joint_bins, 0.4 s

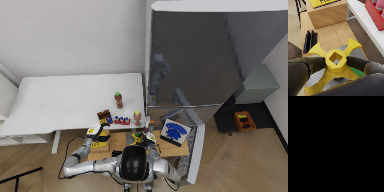R joints 10 -33 49 -40 -18 56 -9, 235 -1 37, 9 77 -63, 98 -18 -8, 34, tips -19 97 189, -19 145 197, -18 100 111, -38 101 108, -57 105 101. L joints 59 94 4 -9 -10 -29 34, 261 219 145, 28 -69 -67, 96 13 26, 62, tips 10 85 196, 11 161 200, 12 102 112, 31 108 109, 50 113 101. Camera -126 -32 1278, 53 0 -85, 4 -100 2

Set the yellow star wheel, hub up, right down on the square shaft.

130 129 127 136 129 119 125 0 128 128 128 128 128 128 128 128 128 128 128 128 128 128 128 128 128 128 128 128 128 128 174 128 128 128 128 128 128 128 128 128 128 128 128 128 128 128
